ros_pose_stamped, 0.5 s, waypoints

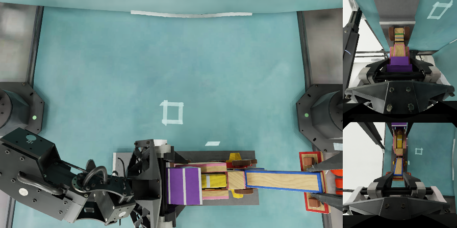R -159 -230 302, -4 53 -85, 100 5 -1, 31. L -164 -18 216, 4 -66 -75, 100 4 3, 63. Camera -131 8 668, 21 -1 -98, 0 -100 1
right_pose: {position: {x: -0.1587, y: -0.2300, z: 0.3020}, orientation: {x: -0.663, y: -0.696, z: -0.185, w: 0.204}}
right_gripper: {position: 0.0308}
left_pose: {position: {x: -0.1642, y: -0.0180, z: 0.2161}, orientation: {x: 0.652, y: 0.670, z: -0.237, w: 0.264}}
left_gripper: {position: 0.0627}

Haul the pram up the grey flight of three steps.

right_pose: {position: {x: -0.1622, y: -0.2271, z: 0.3006}, orientation: {x: -0.664, y: -0.698, z: -0.183, w: 0.198}}
right_gripper: {position: 0.0000}
left_pose: {position: {x: -0.1577, y: -0.0187, z: 0.2178}, orientation: {x: 0.649, y: 0.671, z: -0.239, w: 0.269}}
left_gripper: {position: 0.0666}
